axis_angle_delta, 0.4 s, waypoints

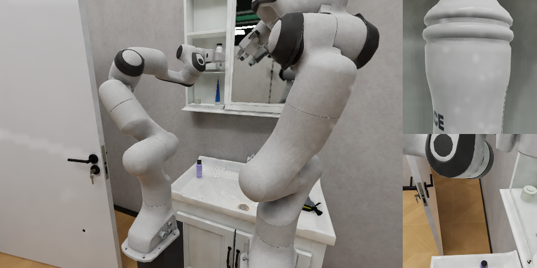R 448 25 687, 2 70 -71, 100 -3 0, 66. L 647 208 699, 89 -45 -9, -45 -89 0, 60. Camera -506 -207 567, 88 40 -26, 42 -91 0

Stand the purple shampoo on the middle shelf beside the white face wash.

right position: 0.0 0.0 0.0; gripper: 6.6
left position: -7.7 4.0 -0.2; rotation: 0.48 0.87 -0.13 0.5; gripper: 6.2
